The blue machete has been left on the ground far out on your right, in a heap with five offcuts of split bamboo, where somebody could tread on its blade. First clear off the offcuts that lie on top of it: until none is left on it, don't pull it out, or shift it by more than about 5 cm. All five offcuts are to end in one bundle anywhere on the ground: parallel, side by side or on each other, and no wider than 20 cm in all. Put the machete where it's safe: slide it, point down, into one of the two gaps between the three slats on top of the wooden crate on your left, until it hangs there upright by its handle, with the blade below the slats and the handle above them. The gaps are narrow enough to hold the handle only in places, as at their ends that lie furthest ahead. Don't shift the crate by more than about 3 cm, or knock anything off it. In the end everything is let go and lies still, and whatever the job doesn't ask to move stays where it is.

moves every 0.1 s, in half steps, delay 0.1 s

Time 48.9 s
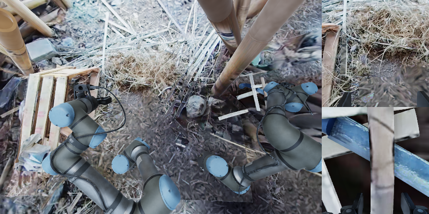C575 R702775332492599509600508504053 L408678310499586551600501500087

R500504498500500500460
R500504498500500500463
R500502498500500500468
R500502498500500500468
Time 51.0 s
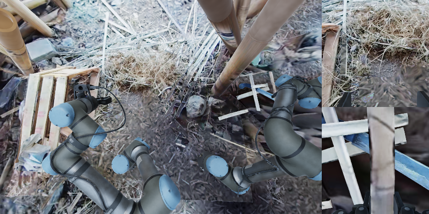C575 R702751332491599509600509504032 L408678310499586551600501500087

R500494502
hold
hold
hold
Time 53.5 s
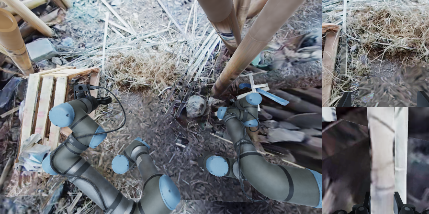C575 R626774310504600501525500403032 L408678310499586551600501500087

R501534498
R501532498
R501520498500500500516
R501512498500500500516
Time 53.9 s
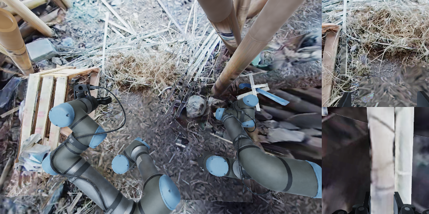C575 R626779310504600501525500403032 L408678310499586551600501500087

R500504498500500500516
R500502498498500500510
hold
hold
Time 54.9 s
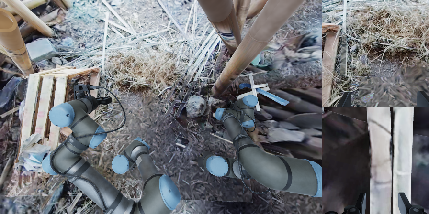C575 R626777310504600500525499403047 L408678310499586551600501500087

R500400502
R514376509503488497500
R526368515503478497500
R556398530507454494500
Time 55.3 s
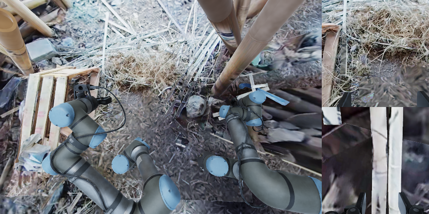C575 R628757311505600501531500405047 L408678310499586551600501500087

R574434538506440492500
R590470545508428490500
R591478547508430490500
R590484545508428492500
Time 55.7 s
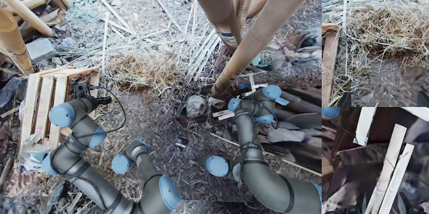C575 R642748318508599508566501425047 L408678310499586551600501500087

R588484545508428492500
R586484546508428492500
R587484548510428490500
R588484545510428490500
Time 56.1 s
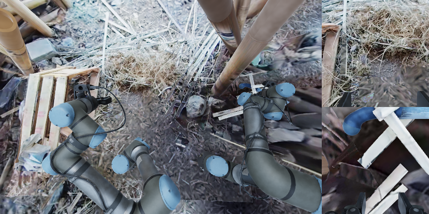C575 R658745326507598517592500461047 L408678310499586551600501500087

R588484545508428490500
R586484546508430492500
R584484544506432492500
R565488532507448494500
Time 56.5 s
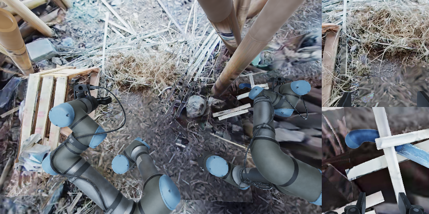C575 R674742334503597525600495505047 L408678310499586551600501500087

R547492524503462495500
R521498512501482498500
R510498506500492498500
hold
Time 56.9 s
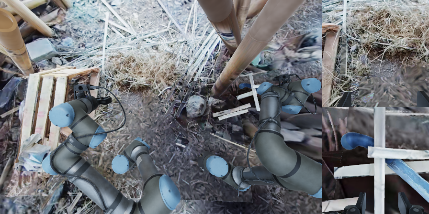C575 R679742338501596527597493521047 L408678310499586551600501500087

hold
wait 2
R499496504497516507494
R500494508495532513494
R500492516491554523494
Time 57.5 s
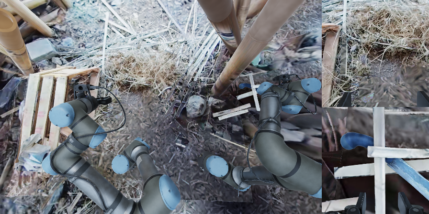C575 R679741338500597525599496513041 L408678310499586551600501500087

R500494518490562527500
R501492520488568529500
R500492518488568529500
R500490518488568529500
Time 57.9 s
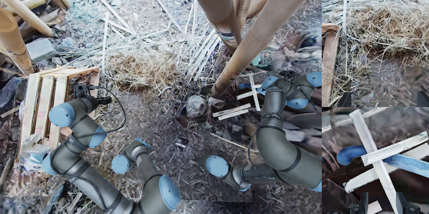C575 R679739341493598520595513473041 L408678310499586551600501500087

R500492518488570529500
R502492518488568529500
R500492518486568530500
R500490518486568530500
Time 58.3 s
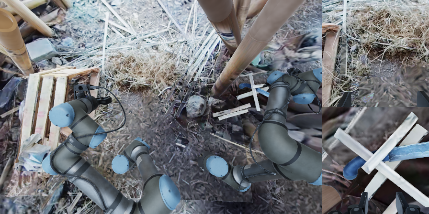C575 R679737345483597518571525435041 L408678310499586551600501500087

R501490520486570530500
R503492520488568529500
R502492518488568529500
R501494514491552523500
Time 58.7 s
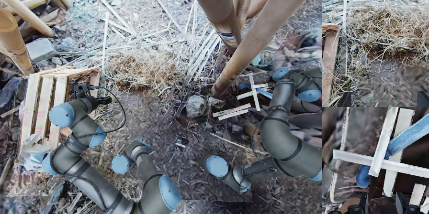C575 R679735348473594520532529410041 L408678310499586551600501500087

R500496510494538518500
R501500506498518509500
R500502502499508504500
hold
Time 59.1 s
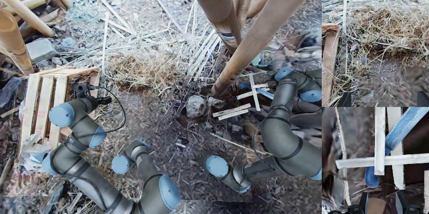C575 R679734350470593523514528405041 L408678310499586551600501500087

hold
hold
R493520506496500499500
R486538511493500497500
R474576522489498496500
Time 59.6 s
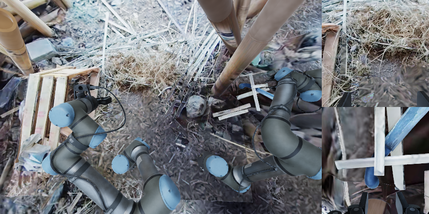C575 R678737351471593521514526404041 L408678310499586551600501500087

R467600528485498497500
R463610527487498499500
R466602522489498498500
R474578512
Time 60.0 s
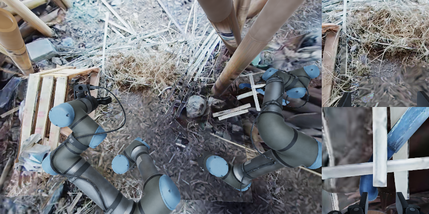C575 R672755355472595514516519403041 L408678310499586551600501500087

R482560510
R489538505
R491530504
R494516501500500500460
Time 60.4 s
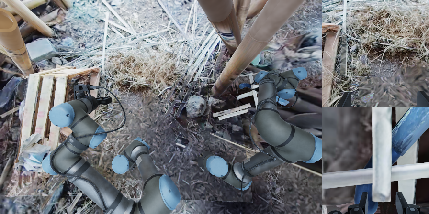C575 R670763357472595512517517403041 L408678310499586551600501500087

R498510500500500500460
R500504500500500500460
R500502500500500500474
R500502500500500500475
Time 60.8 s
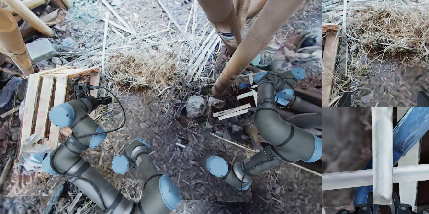C575 R669764357472595512517517403025 L408678310499586551600501500087

R500502500500500500475
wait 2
R500482498
R500464498
R500432500
R501412504
R500398502
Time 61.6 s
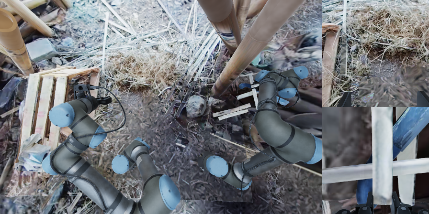C575 R669756356472595512517517403025 L408678310499586551600501500087

R500396502
R502416501
R502440501
R500470500
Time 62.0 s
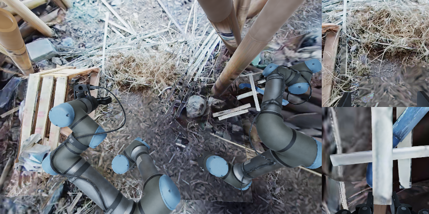C575 R669742357472595512517517403025 L408678310499586551600501500087

R500482500
R500492500
R500492502
R500494502
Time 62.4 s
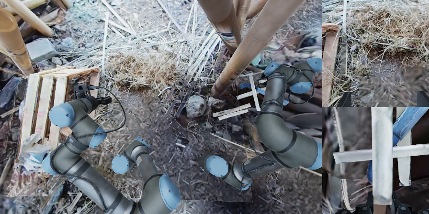C575 R669740357472595512517517403025 L408678310499586551600501500087

R500496500
R500500500
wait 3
R488504482500500498490
R474508467499500496490
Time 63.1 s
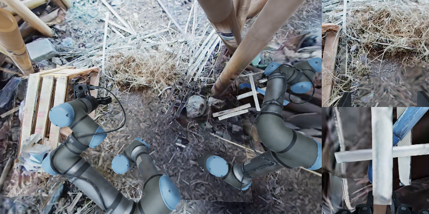C575 R669740356472595512517517403025 L408678310499586551600501500087

R445514433496498491490
R429516416495498489490
R412520395494498485490
R411520391496498484490
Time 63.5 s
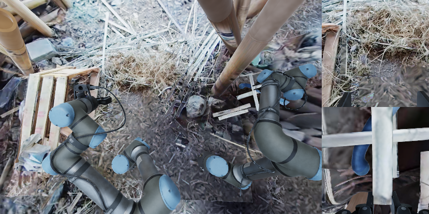C575 R658743342478597509518514403025 L408678310499586551600501500087

R406520388496498482490
R408520388494496485490
R406520388494496483490
R408522388494496485490
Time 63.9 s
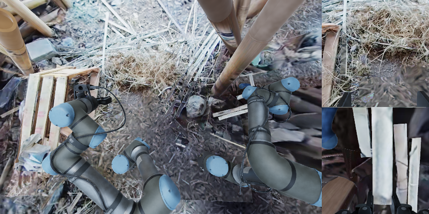C575 R641747322488599506522508403025 L408678310499586551600501500087

R406522386496498482490
R408522386494498485490
R411532391494498485490
R417544396494498485490
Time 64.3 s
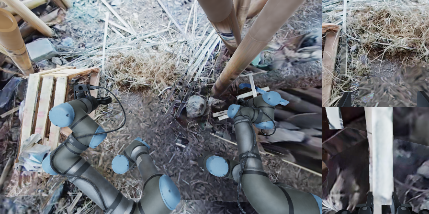C575 R624751301498600502524503403025 L408678310499586551600501500087

R440572428497498488490
R463594455498498492490
R486606485
R494604491
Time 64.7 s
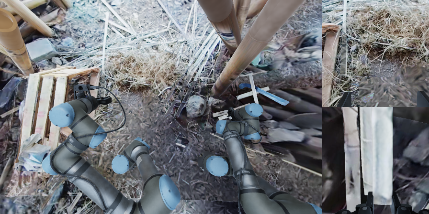C575 R616766291504600501525500403025 L408678310499586551600501500087

R500580498
R500558498
R500536498
R500530498
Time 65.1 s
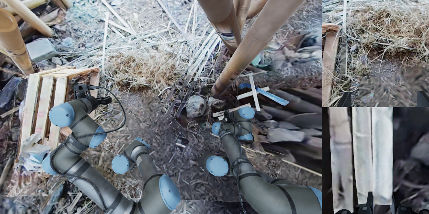C575 R615778291504600501525500403025 L408678310499586551600501500087

R500518498500500500516
R500510498500500500516
R500502498500500500516
R500502498500500500509
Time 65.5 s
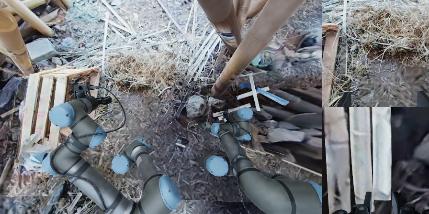C575 R615780291504600501525500403041 L408678310499586551600501500087

hold
hold
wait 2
R500478500
R500456500
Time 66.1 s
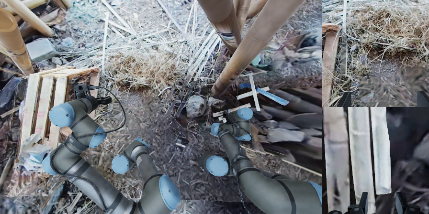C575 R615780291504600501525500403041 L408678310499586551600501500087

R500416502
R500398502
R517374512502490500509
R534368521501480498509
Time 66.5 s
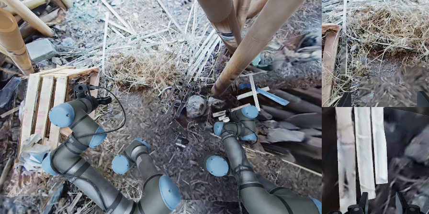C575 R616763291504600501526500403041 L408678310499586551600501500087

R569400542505456495508
R593440555506438492500
R611480565508426490500
R612486567508426490500
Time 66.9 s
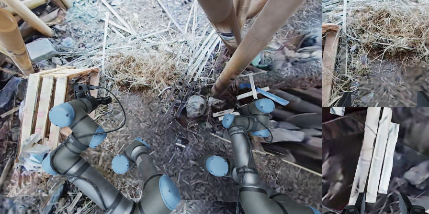C575 R631749300507600507557502418050 L408678310499586551600501500087

R611490565508426490500
R611488565508426490500
R609490565508426490500
R609490565508428490500
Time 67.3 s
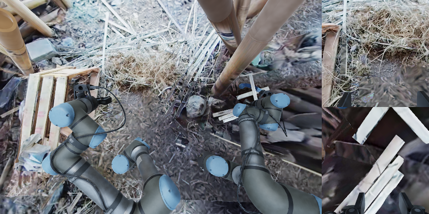C575 R650747312508598515588500452050 L408678310499586551600501500087

R609490565508426492500
R609490565508426492500
R605490562508430492500
R600492559508434490500
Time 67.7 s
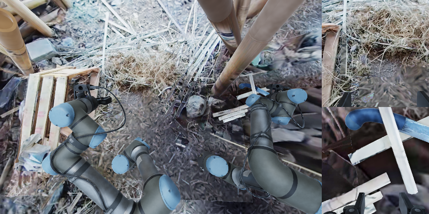C575 R670745324504597523600496497050 L408678310499586551600501500087

R574494545506452492500
R550496530503466495500
R521498512502486500500
R511498504500494500500
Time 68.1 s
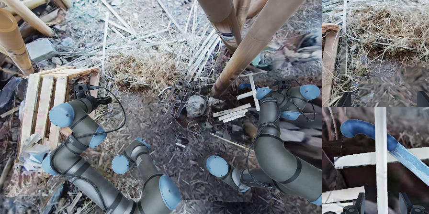C575 R681744330502596527597492521050 L408678310499586551600501500087

hold
hold
hold
hold
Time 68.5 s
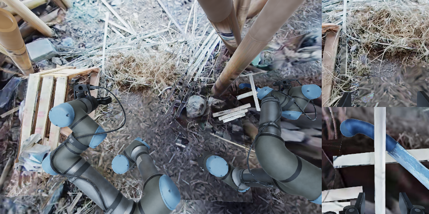C575 R681744330502596527598493521050 L408678310499586551600501500087

R500520510
R500542518
R497578533501500498500
R497600542
R498608544
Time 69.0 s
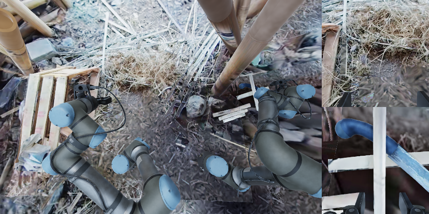C575 R681755335503596528597491521050 L408678310499586551600501500087

R501602539500502498500
R501578524
R500560516
R500536508
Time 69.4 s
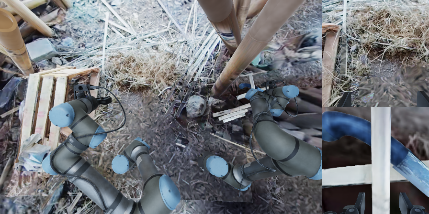C575 R681770341504596528598490520050 L408678310499586551600501500087

R500530508
R501516504500500500460
R500510502500500500460
R500502500500500500460
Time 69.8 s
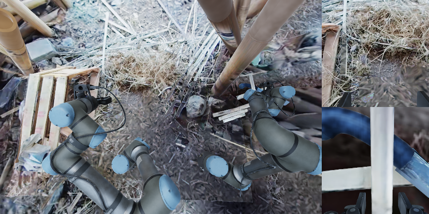C575 R681774342504596528598490520032 L408678310499586551600501500087

R500502500500500500467
R500502498500500500472
R500500498500500500472
R500500500500500500472
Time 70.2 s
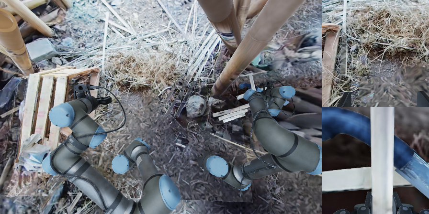C575 R681774342504596528598490520028 L408678310499586551600501500087

R500500498
R500482498
R500464500
R500434502
R500416502
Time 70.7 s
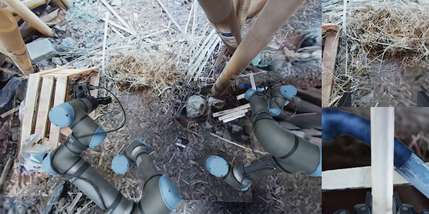C575 R681769342504596527598491520028 L408678310499586551600501500087

R500400502
R500398502
R500420502
R500444500
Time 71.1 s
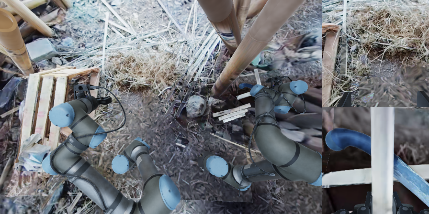C575 R681753342504596527598491520028 L408678310499586551600501500087

R500474500
R500484502
R500494502
R500496502
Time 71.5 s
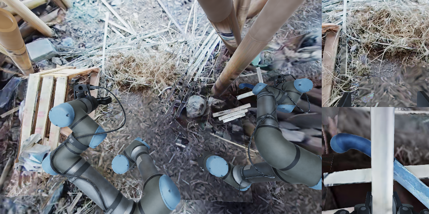C575 R681749342504596527598491520028 L408678310499586551600501500087

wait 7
R483502488499514502490
R466504475497528505490
R437506457496550507490
R424506448494560510490
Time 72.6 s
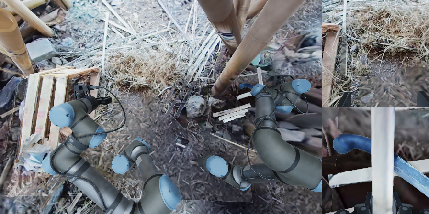C575 R676750338506597526600493505028 L408678310499586551600501500087

R413506442492568510490
R415506442493568512490
R413508442492570510490
R412508440492570510490
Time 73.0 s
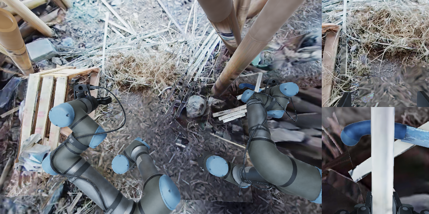C575 R660751328508598518593499463028 L408678310499586551600501500087

R412508440492570510490
R412506440492570510490
R412508440492570510490
R412506440492570510490
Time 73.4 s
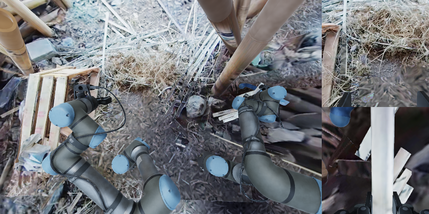C575 R644751318509599510568501426028 L408678310499586551600501500087

R412518440493570512490
R412526440493568512490
R432562456494552508490
R454586470497536505490
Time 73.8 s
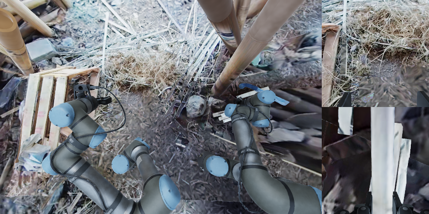C575 R629756308505600503532501405028 L408678310499586551600501500087

R481604488499516502490
R492600492499506502490
R499578496
R499558496
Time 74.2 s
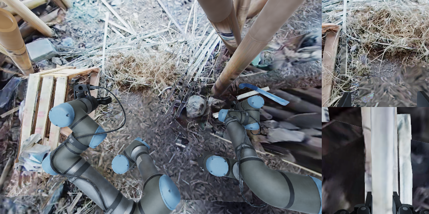C575 R626773306504600502525501403028 L408678310499586551600501500087

R500536498
R500532498
R499520496498500500515
R501512496498500500515
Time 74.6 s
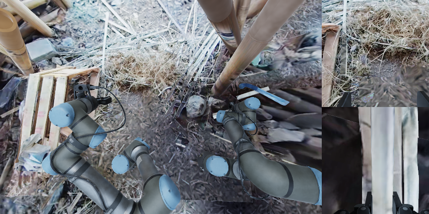C575 R626778306504600502525501403028 L408678310499586551600501500087

R501504496500500500515
R499504496500500500508
R500504498
hold
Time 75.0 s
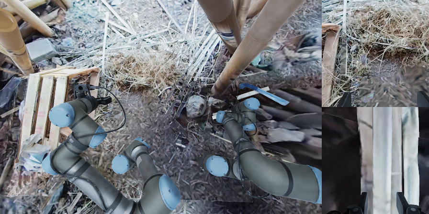C575 R626779306504600502525501403043 L408678310499586551600501500087

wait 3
R500478498
R500456500
R500416502
R500396502
